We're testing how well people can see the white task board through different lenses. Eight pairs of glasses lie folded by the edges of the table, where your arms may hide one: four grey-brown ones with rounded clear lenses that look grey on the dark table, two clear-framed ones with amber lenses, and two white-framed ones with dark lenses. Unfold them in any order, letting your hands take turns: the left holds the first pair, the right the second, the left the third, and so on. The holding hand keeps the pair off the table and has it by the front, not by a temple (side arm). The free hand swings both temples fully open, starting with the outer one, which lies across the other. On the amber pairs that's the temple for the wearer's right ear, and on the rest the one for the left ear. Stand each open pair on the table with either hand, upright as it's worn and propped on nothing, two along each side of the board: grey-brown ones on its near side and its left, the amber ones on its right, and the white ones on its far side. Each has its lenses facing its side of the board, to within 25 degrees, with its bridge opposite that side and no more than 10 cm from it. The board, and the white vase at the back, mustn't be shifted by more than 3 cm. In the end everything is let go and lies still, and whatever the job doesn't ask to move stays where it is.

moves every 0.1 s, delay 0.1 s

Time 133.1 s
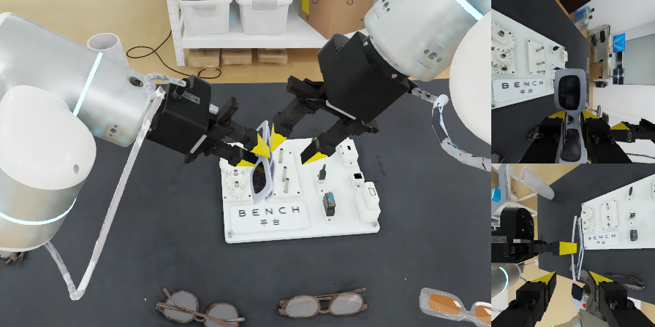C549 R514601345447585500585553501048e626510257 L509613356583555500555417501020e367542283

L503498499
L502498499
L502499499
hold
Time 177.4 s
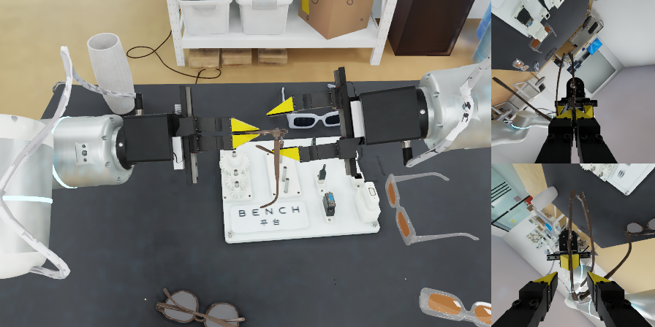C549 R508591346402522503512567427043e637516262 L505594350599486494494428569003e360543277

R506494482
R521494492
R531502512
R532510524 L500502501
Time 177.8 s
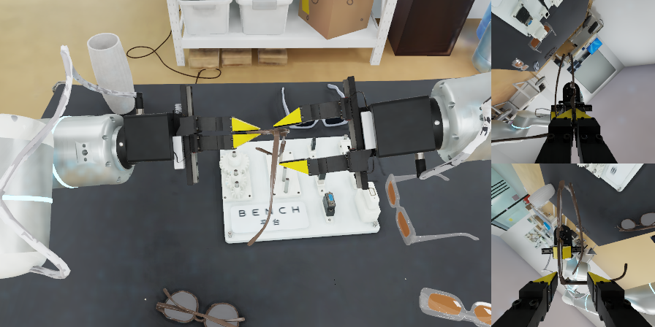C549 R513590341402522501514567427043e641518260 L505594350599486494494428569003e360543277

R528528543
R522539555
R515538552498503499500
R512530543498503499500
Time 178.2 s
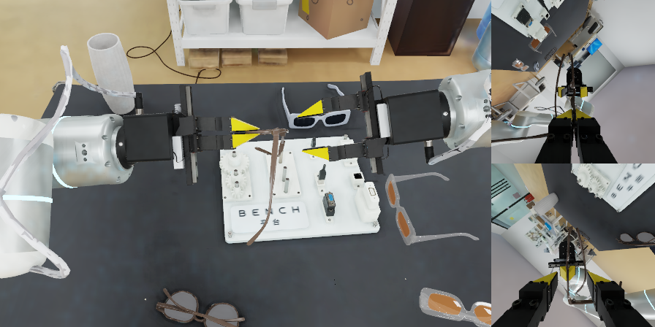C549 R520600355402521502513568428043e640520266 L505594350599486494494428569003e360543277

R505514522
R503507510
hold
hold
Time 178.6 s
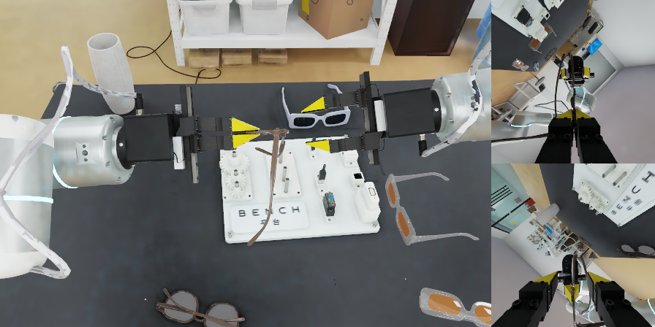C549 R523605363402522503512567427043e635521273 L505594350599486494494428569003e360543277

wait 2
R491495504500499502500
R482490508500498503500
R478494507
R479498504
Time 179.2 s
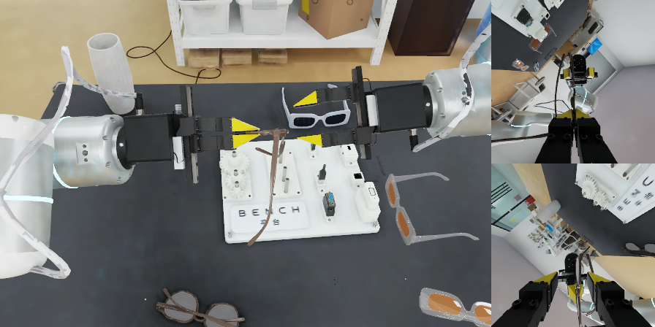C549 R518603365402519502511567427043e633521275 L505594350599486494494428569003e360543277

R482502501
R485502501
R492505496
R498508492
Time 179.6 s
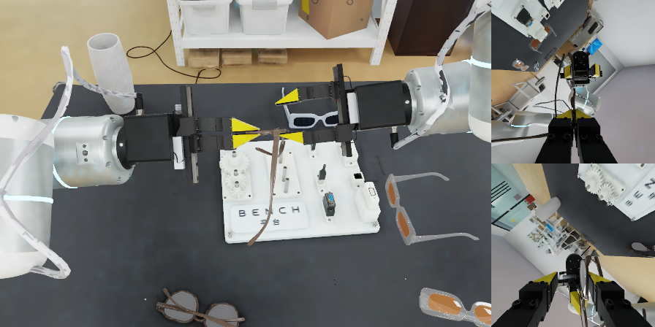C549 R512604365402519502512567427043e629521278 L505594350599486494494428569003e360543277

R500518494
R501526498
R502532504
R503533508
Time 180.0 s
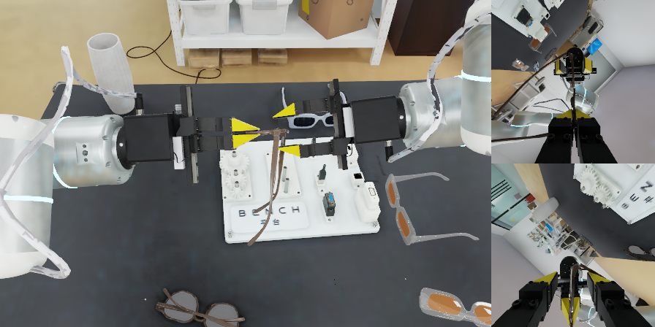C549 R512612364402519501512568427043e628523281 L505594350599486494494428569003e360543277

R514517505
R525501501
R528487500 L500498499
R524480498
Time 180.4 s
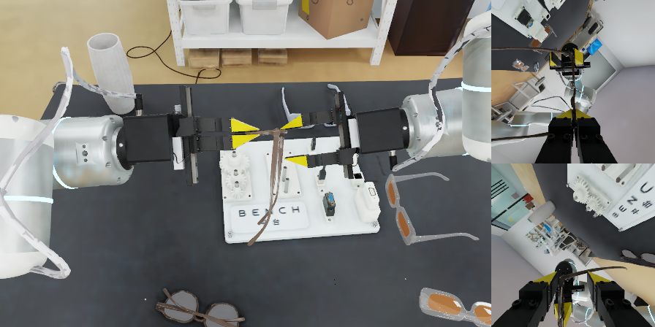C549 R517615365402519501513567427043e630525282 L505594351599486494494428569003e360543277

R513476496
R506475498
R502484500
R501493500
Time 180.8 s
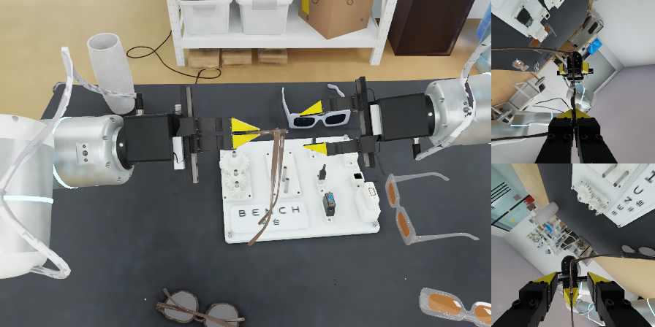C549 R522607364402519501512567427043e635523277 L505594350599486494494428569003e360543277

hold
hold
R492499497499501501483
R484499494498502503483
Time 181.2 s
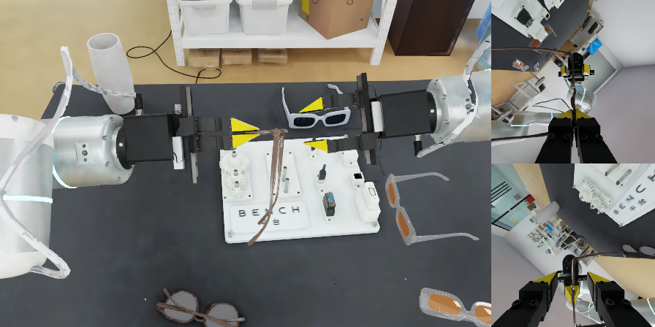C549 R522606364402518502511567427040e635523276 L505594351599486494494428569003e360543277

R479500492498501502484
R479503493499500501492
R482503496
R484503498
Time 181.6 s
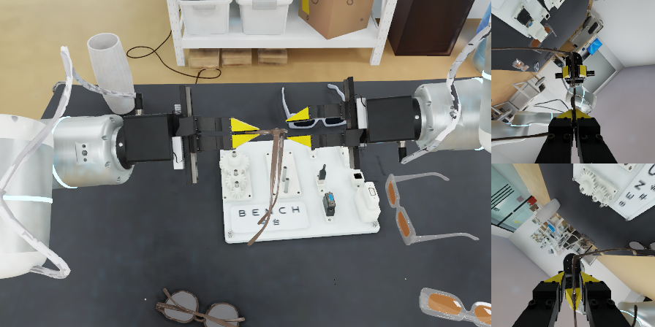C549 R515606363401516504508566425021e633523277 L505594351599486494494428569003e360543277

R491502500500500500489
R495500500500500500489
R498500500500500500485
R498499500500500500491
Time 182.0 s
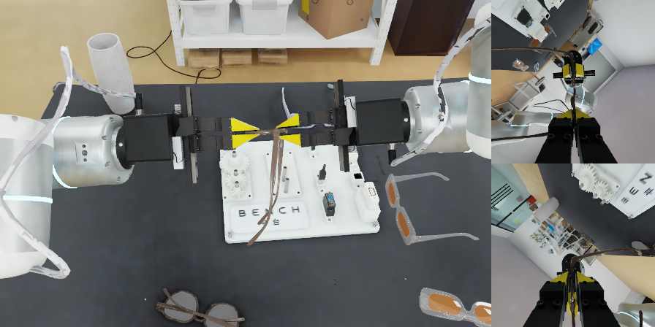C549 R513607363401516504508566425007e631523279 L505594351599486494494428569003e360543277

hold
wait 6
L501500499500500500528
L501500499500500500528
L501500500500500500520
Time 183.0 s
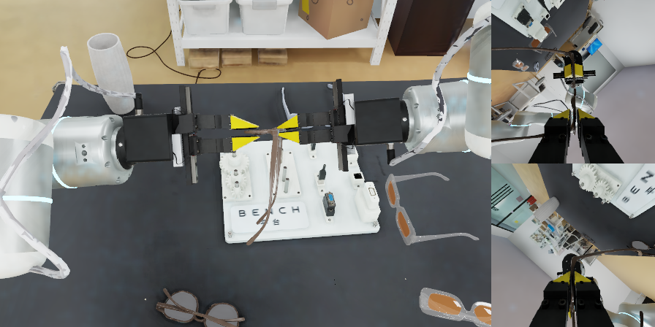C549 R512606362401516504508566425003e631523279 L505594350599486494494428569027e360543277

R502502501
R502502501
R502502501
R502502501
R501501500 L487501501
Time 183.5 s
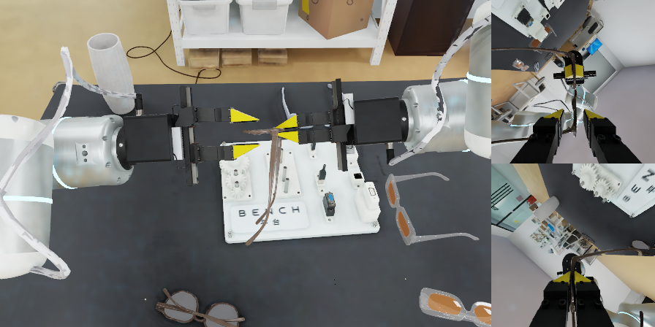C549 R512607362401516504508566425003e631523279 L505594350599486494494428569029e360543277

R501501500 L474503501
R498500501507496499498 L458509505503498505500
R495499503513492497498 L451513507506498509500
R491498507521488496498 L450511508513498517517
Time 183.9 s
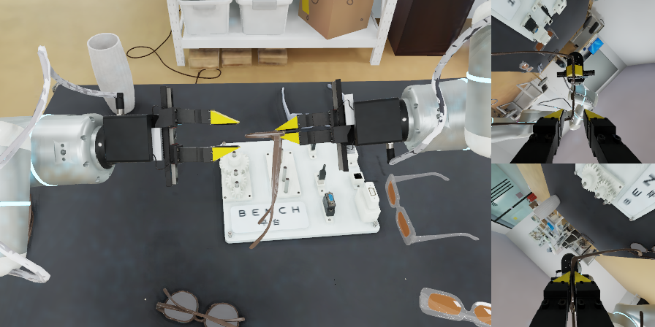C549 R512607362401517501512570430003e630523280 L496595350599490492498425566029e357541271

R488496508527484496498 L451511510519497524518
R486497509528483496498 L452507510522497526510
R486497511529483496498 L453505508522498526500
R486497510529482496498 L453505508522498527500
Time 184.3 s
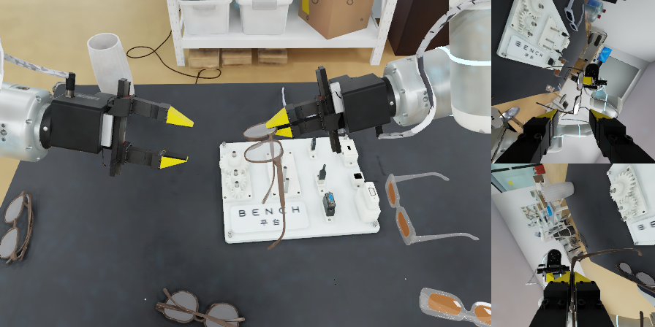C549 R508607365405528485531591472003e624524284 L477600351596529495528413541047e356534255

R485497510529482496498 L453505509522498527500
R485497510529482496498 L454504508522498526500
R484497509528481496498 L454505507521498526500
R483497509528480497498 L458504505519498524500
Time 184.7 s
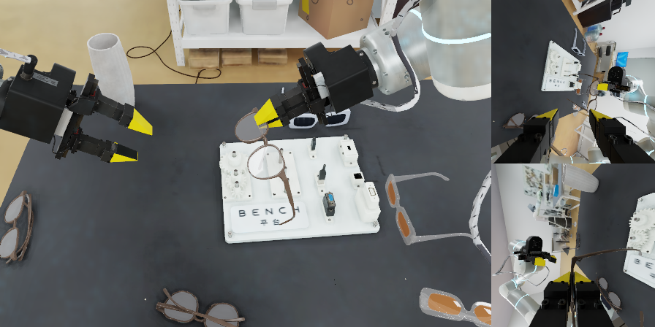C549 R505608369412540476538591514003e617525288 L462603354580559508557420517047e356529243

R483498509528480497498 L461502505518499521500
R483499509527480497498 L471502503513499515500
R483499508527479498498 L480501503508499510500
R483501508527477498498 L490502500503499505500
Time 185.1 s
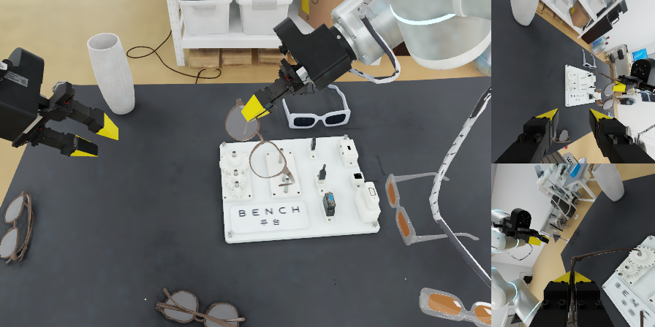C549 R500608373422555471531574560003e609526292 L450605356563574524576435501047e357526234

R484502508526477497498 L495500500
R483504508524476497498 L497500500
R483505508523475498498
R483509509522474498498
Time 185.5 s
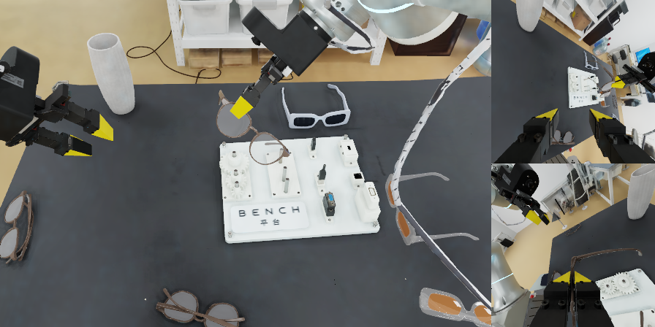C549 R495611377437571470502541591003e600528295 L448605356561575526578437500047e357526233

R483511509521473497498
R483515509520473497498
R482517509519472497498
R483520508518471497498
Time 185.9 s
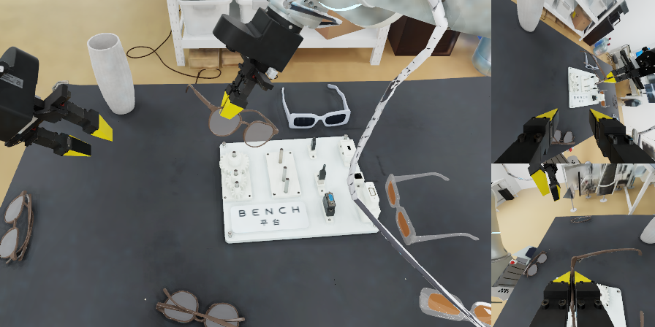C549 R492616381451582470470516594003e591532299 L448605356560575526578437501047e357526232

R482521509517471497498
R483523509516471496498
R484525509516471496498
R483526509516470496498
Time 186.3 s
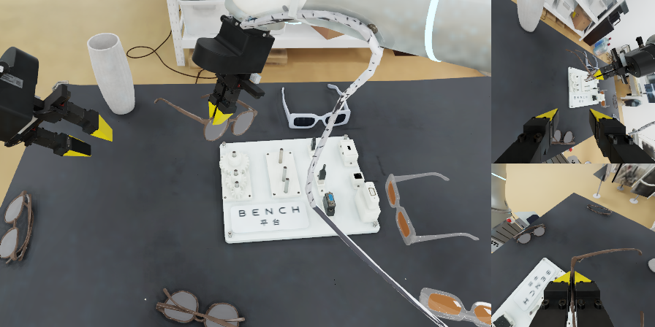C549 R487625385468591475433496574003e581538302 L448605356560575526578437501047e357526232

R483527508515470495498
R482528507515470495498
R482530507515470495498
R484532506514470494498
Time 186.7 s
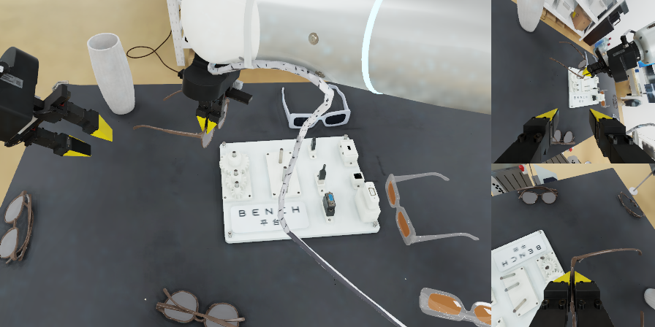C549 R482636392484598489405488530003e570544304 L448605356560575526578437501047e357526232

R485535505513470493498
R489541502509479495498
R493546499505488496498
R500539498502494497498
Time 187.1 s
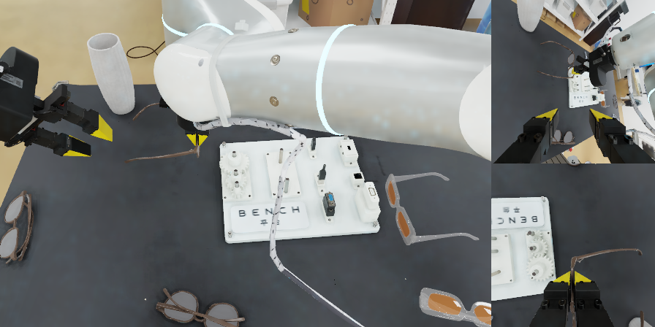C549 R477647394492600499400492499003e564548305 L448605356560575526578437501047e357526232

R502529498
R502517499
R501511500
R500507499
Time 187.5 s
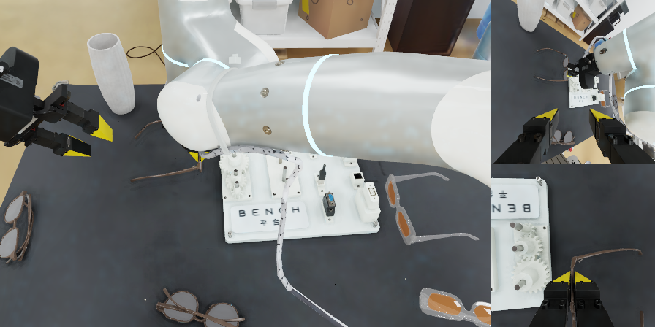C549 R477657394494600500400494496003e562551306 L448605356560575526578437501047e357526232

R500503499
hold
hold
hold
R500500501500500500518
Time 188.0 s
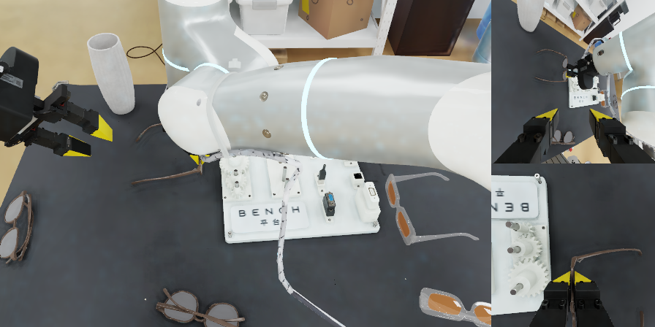C549 R477659393494600500400494496003e562552307 L448605356560575526578437501047e357526232

R500500501500500500518 L500501501
R501487500500500500513
R501474500
R511466497499504501532
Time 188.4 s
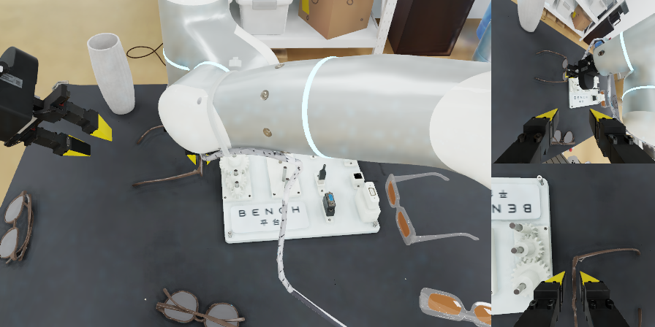C549 R478657393495600499400495496020e563551306 L448605356560575526578437501047e357526232

R520465493499508501531
R542479484497515498519
R556491476495520496500
R565497472494521496500
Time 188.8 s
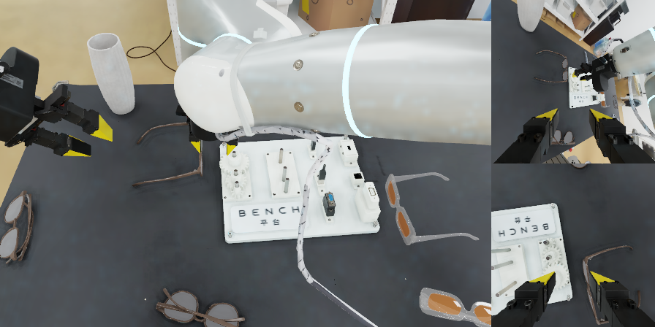C549 R488647389496600497401496513051e571541302 L448605356560575526578437501047e357526233

R568497473494521496500
R569496473494522496500
R568496472494522496500
R567497472494522496500
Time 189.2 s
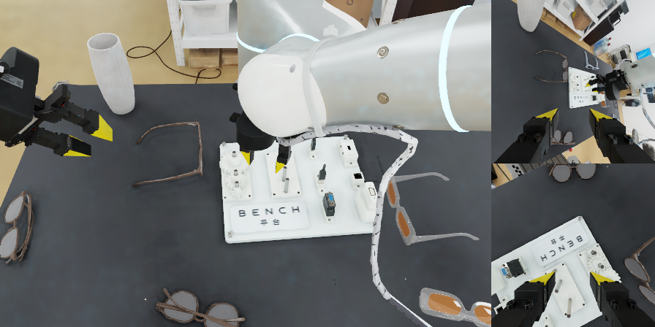C549 R513647378499599490410504544051e586530296 L448605356560575526578437501047e357526233

R567497472494522496500
R567497472494522497500
R568497472494522497500
R568497471494523497500
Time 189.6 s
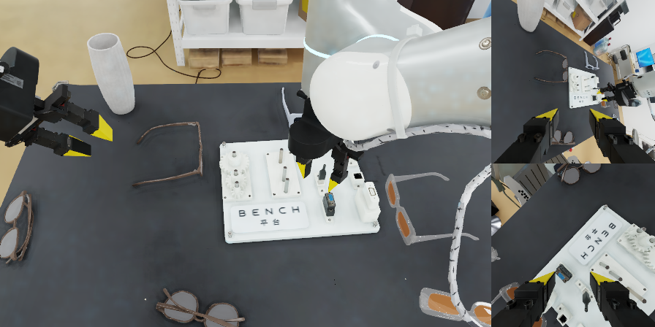C549 R538646368500598482429512569051e601522288 L448605356560575526578437501047e357526233

R567497471494523497500
R566497471493523497500
R566497472493523497500
R565497473494523497500
